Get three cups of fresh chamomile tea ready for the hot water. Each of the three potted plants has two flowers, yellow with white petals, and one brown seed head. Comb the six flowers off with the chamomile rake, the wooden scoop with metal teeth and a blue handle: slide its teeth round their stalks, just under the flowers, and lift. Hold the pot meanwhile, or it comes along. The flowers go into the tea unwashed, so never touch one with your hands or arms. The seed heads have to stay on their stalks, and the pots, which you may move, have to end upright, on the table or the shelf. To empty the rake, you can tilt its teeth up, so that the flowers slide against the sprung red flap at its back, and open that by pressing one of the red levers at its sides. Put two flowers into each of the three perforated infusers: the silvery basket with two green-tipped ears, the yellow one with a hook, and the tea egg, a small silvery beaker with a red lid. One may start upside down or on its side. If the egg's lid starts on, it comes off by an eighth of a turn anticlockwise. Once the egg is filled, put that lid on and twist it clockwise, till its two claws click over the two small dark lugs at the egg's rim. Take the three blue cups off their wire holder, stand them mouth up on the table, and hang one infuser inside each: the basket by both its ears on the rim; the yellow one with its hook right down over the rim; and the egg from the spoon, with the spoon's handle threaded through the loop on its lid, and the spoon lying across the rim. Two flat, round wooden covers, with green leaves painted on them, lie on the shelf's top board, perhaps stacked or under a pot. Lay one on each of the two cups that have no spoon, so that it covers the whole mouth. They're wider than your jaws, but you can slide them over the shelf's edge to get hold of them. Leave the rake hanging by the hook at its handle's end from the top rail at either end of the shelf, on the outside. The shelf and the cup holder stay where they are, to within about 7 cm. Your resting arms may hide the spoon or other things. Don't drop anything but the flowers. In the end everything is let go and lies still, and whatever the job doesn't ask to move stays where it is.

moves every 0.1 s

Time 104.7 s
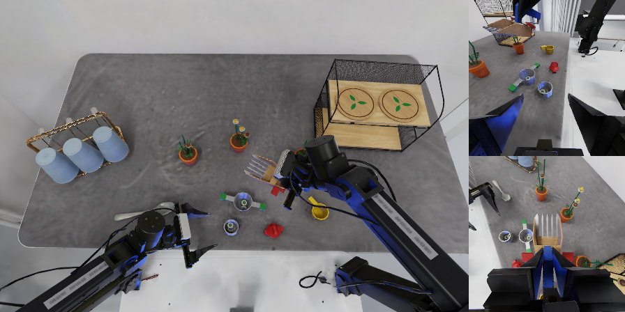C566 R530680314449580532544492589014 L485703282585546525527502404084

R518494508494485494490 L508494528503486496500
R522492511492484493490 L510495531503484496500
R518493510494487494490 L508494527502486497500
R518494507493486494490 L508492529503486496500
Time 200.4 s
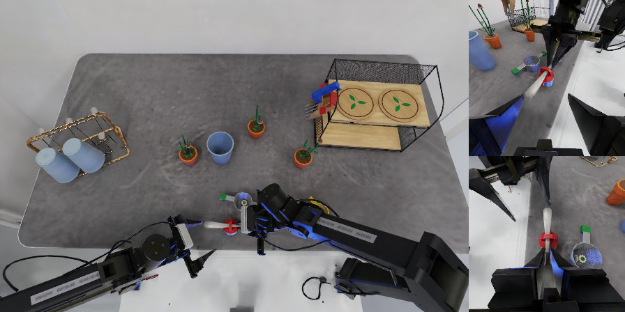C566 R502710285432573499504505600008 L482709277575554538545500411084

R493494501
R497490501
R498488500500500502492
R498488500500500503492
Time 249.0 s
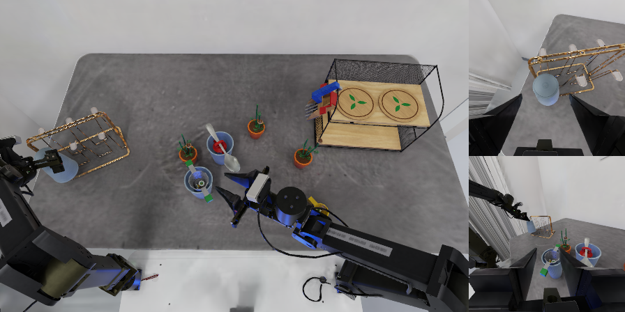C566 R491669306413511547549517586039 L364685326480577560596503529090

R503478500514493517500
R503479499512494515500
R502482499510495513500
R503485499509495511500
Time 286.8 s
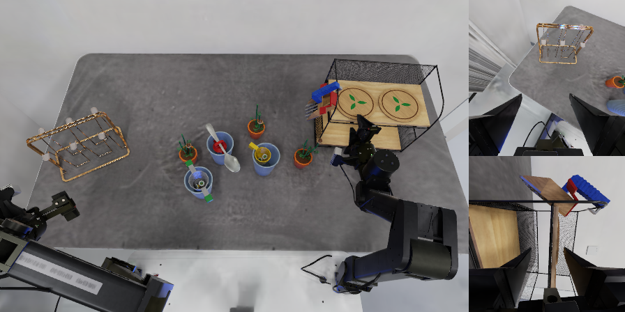C566 R591686360498512599499401512059 L392664285471582550587500550090

R501500533
R501504523
R501510512
R501512505
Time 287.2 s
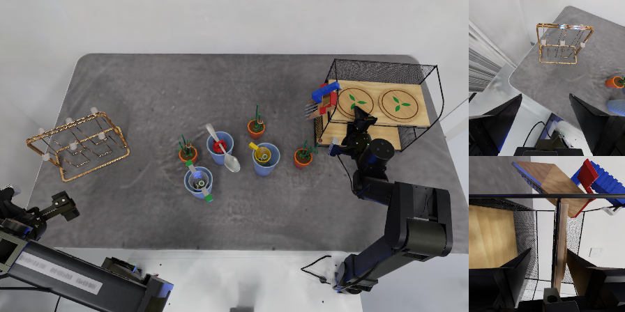C566 R591688367498513599499401513059 L392664285471582550587500550090

R501510503
R501507502
R500507501
R500507493
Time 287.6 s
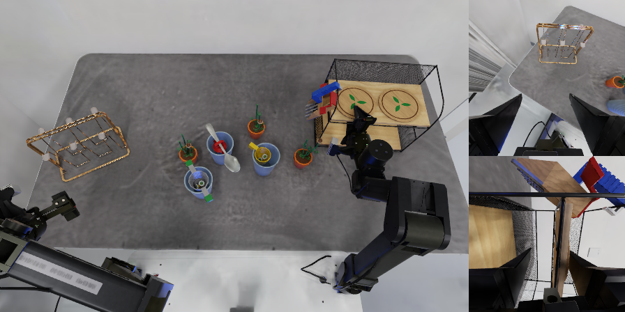C566 R591688367498510599499400510059 L392664285471582550587500550090

R501507487
R501508483
R502508482
R501508481
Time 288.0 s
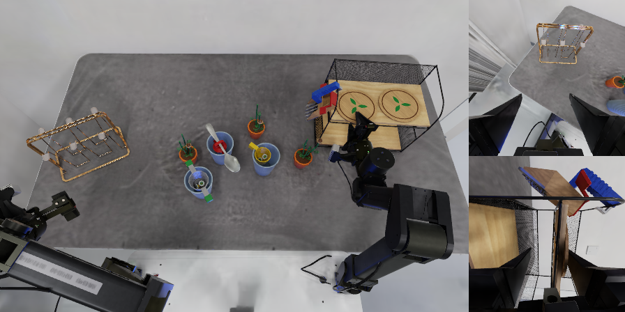C566 R592688361499509600499400509060 L392664285471582550587500550090

R501508481
R500508482
R500508482
R500507488
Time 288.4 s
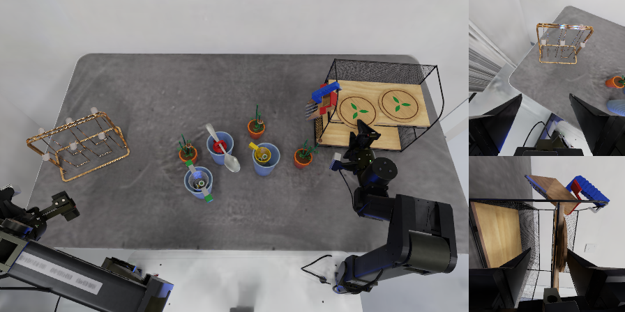C566 R592688355499509600499400509060 L392664285471582550587500550090

R500508495
R500503499
R500497499
R500495496
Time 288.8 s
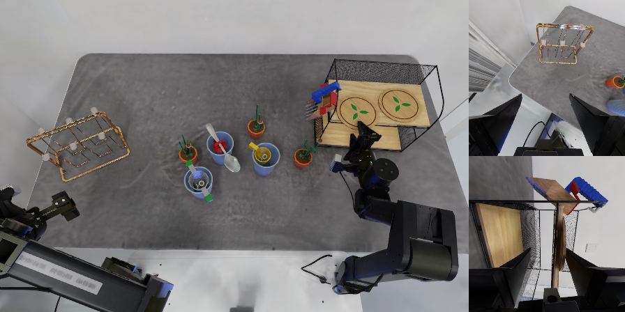C566 R592688354499511599499401511060 L392664285471582550587500550090

R501493493
R501497492
R500502491
R500504492
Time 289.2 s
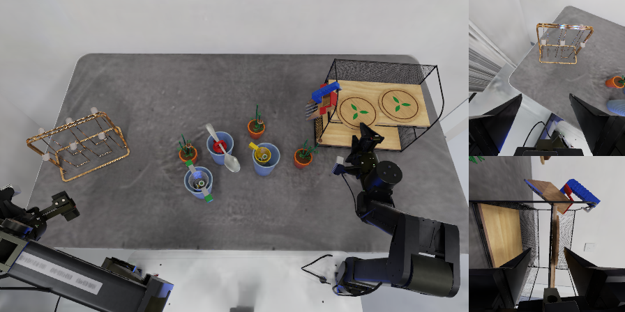C566 R592686351499511599499401511060 L392664285471582550587500550090

R500502492
R500502492
R500502493
R501502497
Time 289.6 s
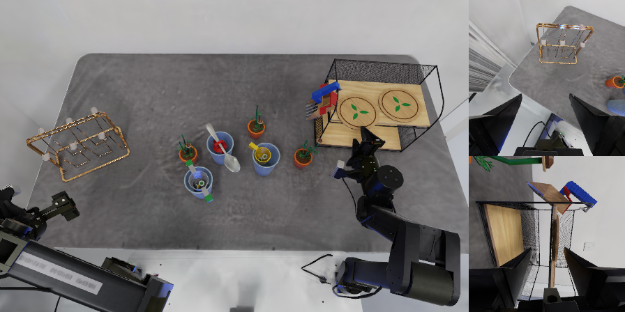C566 R592686348499511599499401511060 L392664285471582550587500550090

hold
hold
hold
hold
hold
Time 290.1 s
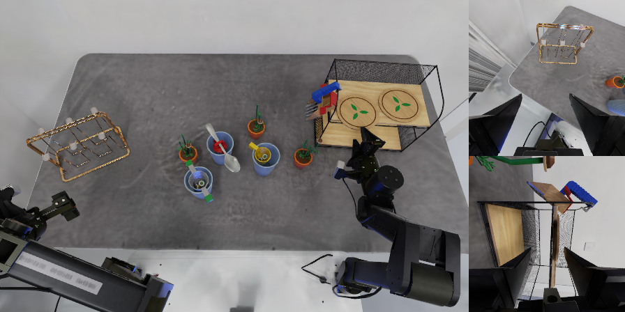C566 R592686348499512599499401512060 L392664285471582550587500550090

hold
hold
hold
R500494504504500500470
R499488509508500500470
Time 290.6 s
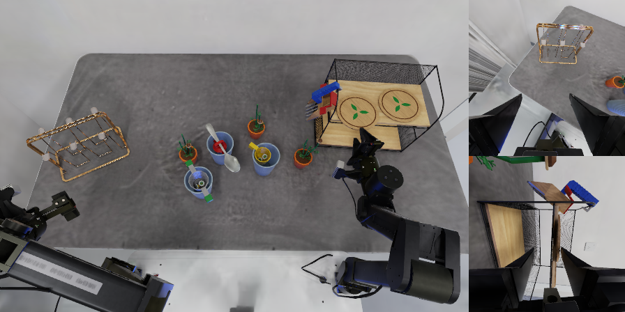C566 R592686349499510599499401510041 L392664285471582550587500550090

R499483511510500500482
R500484511509500501500
R500490507505501501469
R500494503503501500469
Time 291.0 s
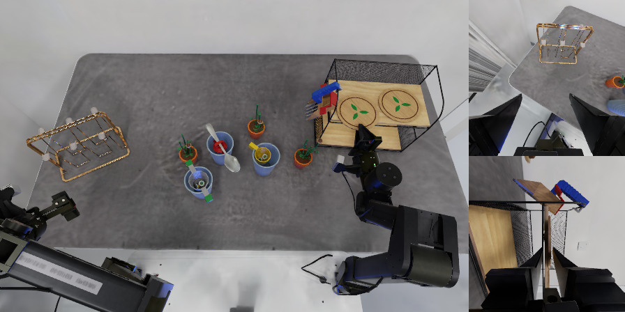C566 R591681352498502600500400501010 L392664285471582550587500550090

R501497501501501500483
hold
hold
hold
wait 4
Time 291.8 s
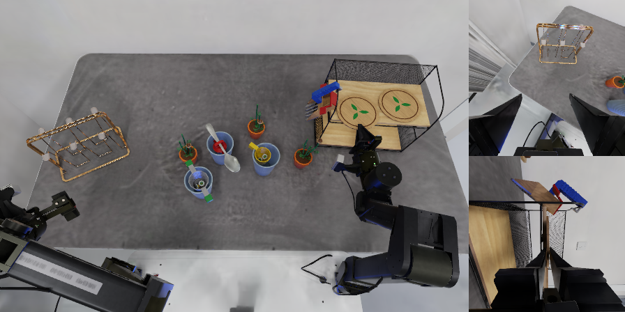C566 R591681352498501600500400501004 L392664285471582550587500550090

hold
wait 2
R500491486
R500482472
R500468467
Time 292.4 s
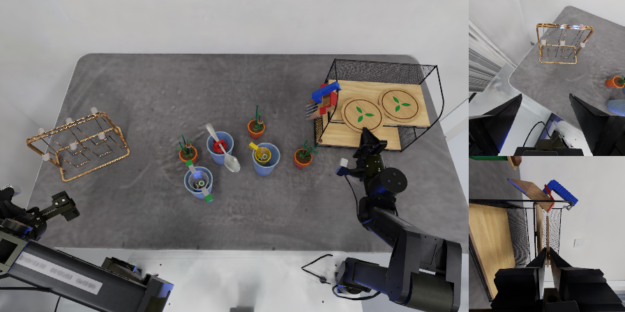C566 R593675346501501600499400501004 L392664285471582550587500550090

R498461470
R495455482499497501496
R493450493498496501496
R476454494498491500496
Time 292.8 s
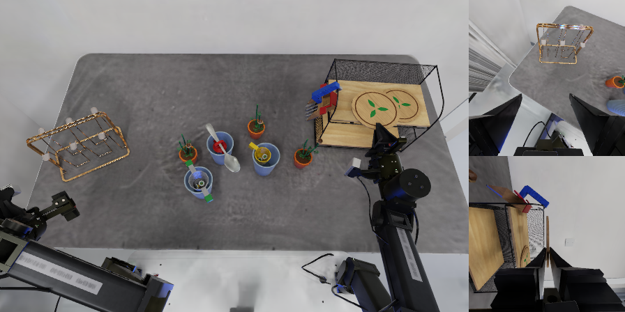C566 R591656339499500600500400500004 L392664285471582550587500550090

R461463490498487500496
R454481488498485500496
R457491488499486500496
R460495489500486499496
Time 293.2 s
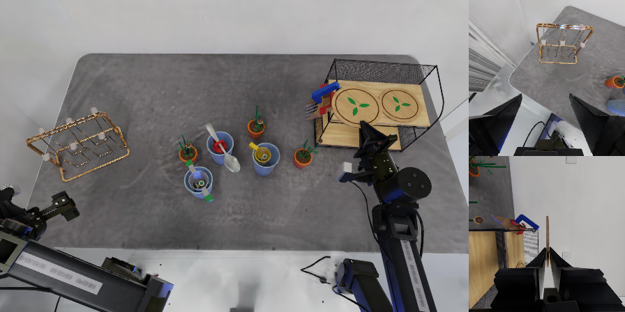C566 R575649335481502598501400502004 L392664285471582550587500550090

R474495493501491499496
R473495492502491499496
R466494490503489499496
R460495489502487499496
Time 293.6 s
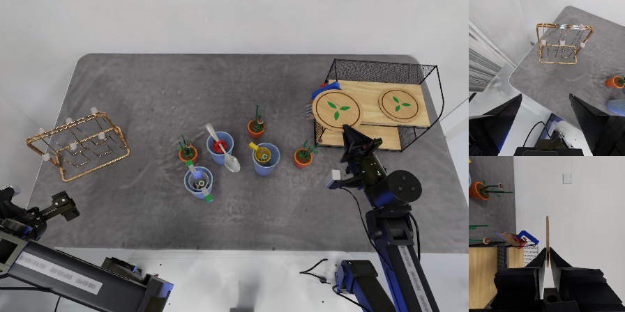C566 R564648332469501595501400501004 L392664285471582550587500550090

R474498492501491499496
R475498492501491499496
R468497490502490499496
R461497488502487499496
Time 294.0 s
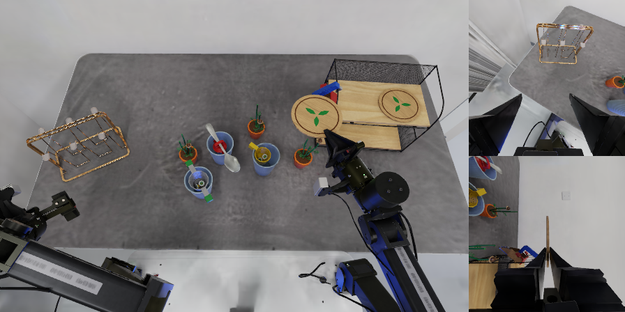C566 R552648329457502590500400502004 L392664285471582550587500550090

R474496492502491500496
R475497492502492500496
R468496490503490500496
R461494488503487500496
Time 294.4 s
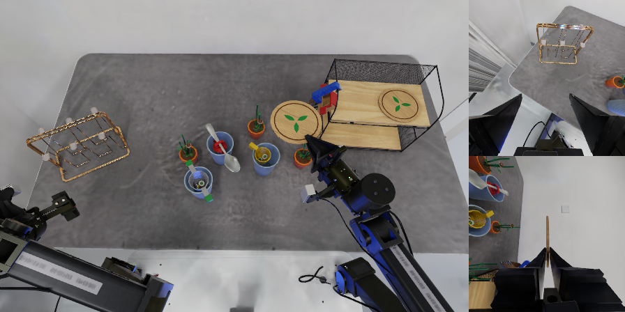C566 R540649326446503584500400503004 L392664285471582550587500550090

R474494492503491500496
R476495492503492500496
R470495491504490501496
R462497488504487501496
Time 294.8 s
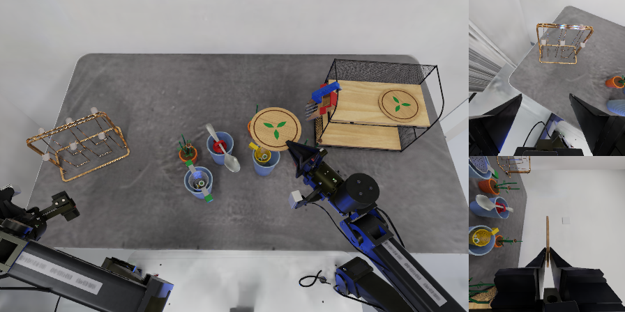C566 R529651323436503577499400503004 L392664285471582550587500550090

R474495491504491501496
R476500492504492501496
R471507491503490501496
R466509488503488501496
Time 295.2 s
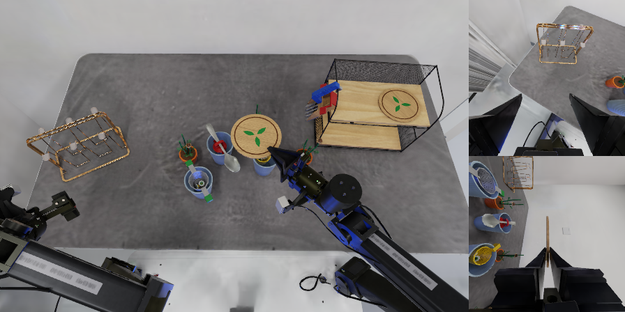C566 R521653321429503571499400503004 L392664285471582550587500550090

R477505491503491501496
R479507491503492502496
R476513491504492502496
R472520489503490502496
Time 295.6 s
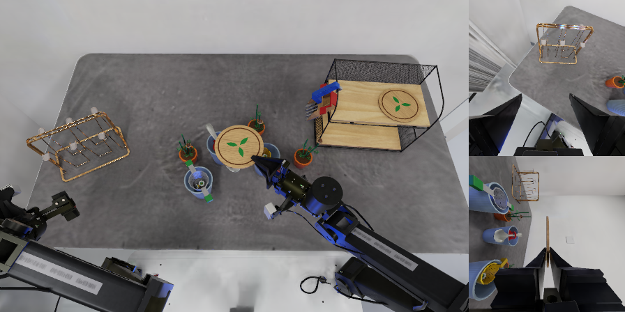C566 R510663318422505562497400504004 L392664285471582550587500550090

R482510493503493502496
R483508493504493503496
R480515492504492502496
R476524489503491502496
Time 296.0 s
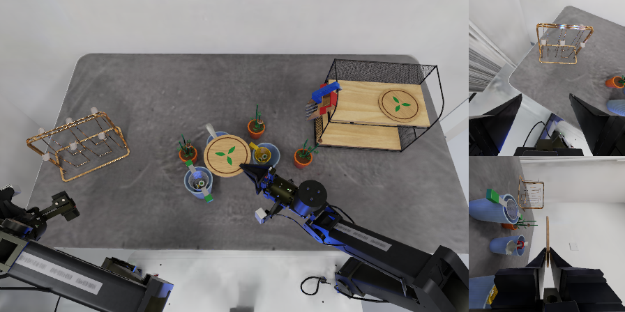C566 R503672316417505556497400504004 L392664285471582550587500550090

R483512491503493502496
R484509492504493503496
R480515492504492503496
R478522491503491502496
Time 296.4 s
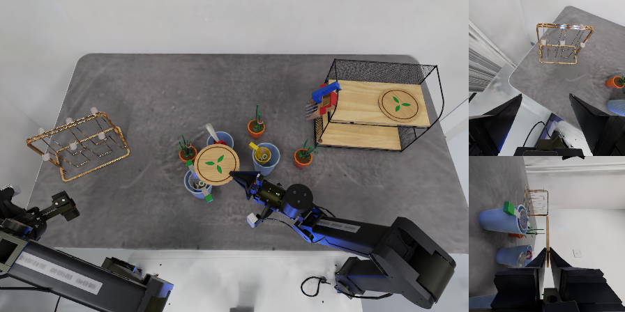C566 R496681314414504550497400503004 L392664285471582550587500550090

R484512491503493502496
R487507492503494503496
R487507493503494503496
R488509493503494502496
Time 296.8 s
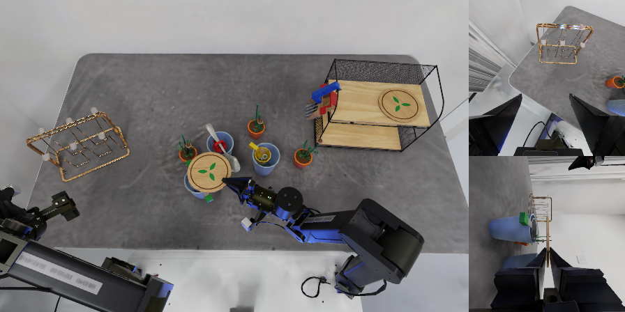C566 R491687312411504545497400503004 L392664285471582550587500550090

R490504494503495502496
R491501495503496502496
R492501495503496502496
R493501495503496502496
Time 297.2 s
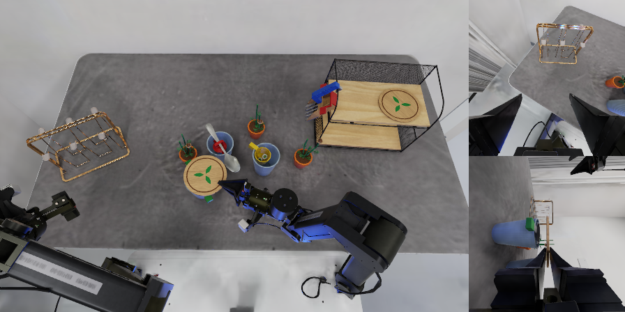C566 R488690312409503542497400503004 L392664285471582550587500550090

R494501496502496502496
R494501496502496502496
R494501495502497501496
R495499495502497501496
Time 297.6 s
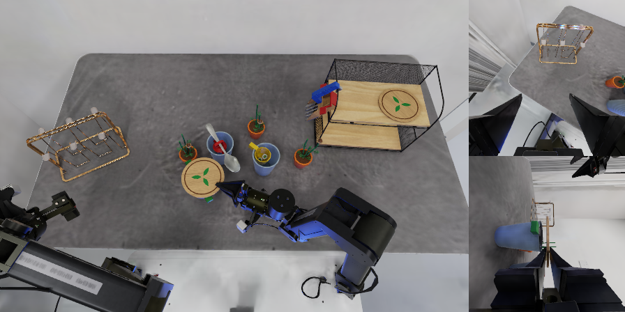C566 R487692311408503540497400503004 L392664285471582550587500550090

R497497497502498502496
R499497498502498502496
R499496497502498501496
R499496497
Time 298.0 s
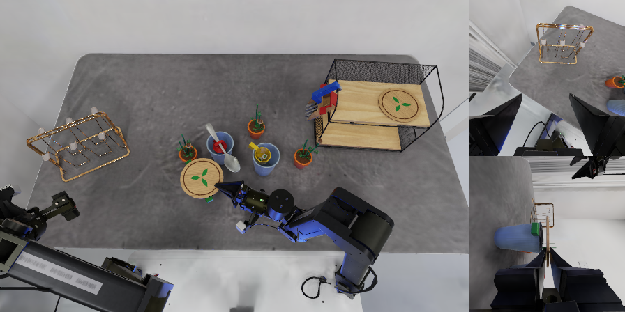C566 R486692311408503540498400502004 L392664285471582550587500550090

R499497497
R499497498
R499497499
hold
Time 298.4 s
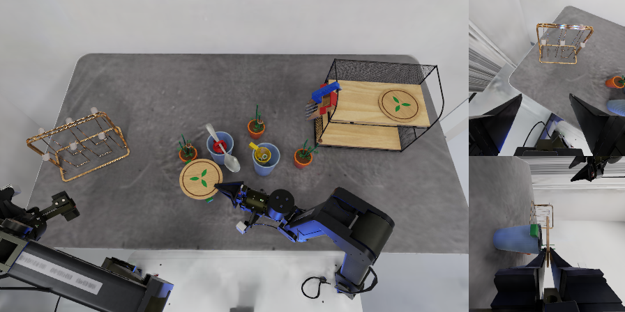C566 R486692310408502538498400501004 L392664285471582550587500550090

hold
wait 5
R498506500
R495512500
R496514500
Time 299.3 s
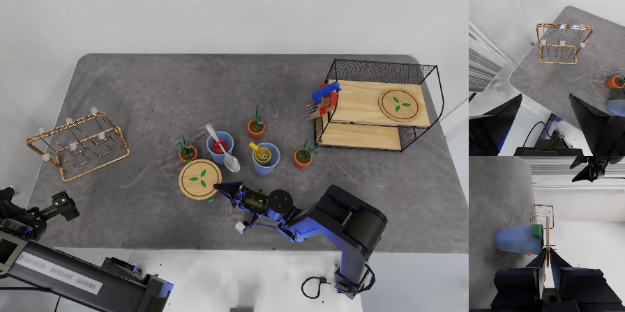C566 R485694310407502538498400501004 L392664285471582550587500550090

R499511500
R500505501
R500503501
R501502501500501500516
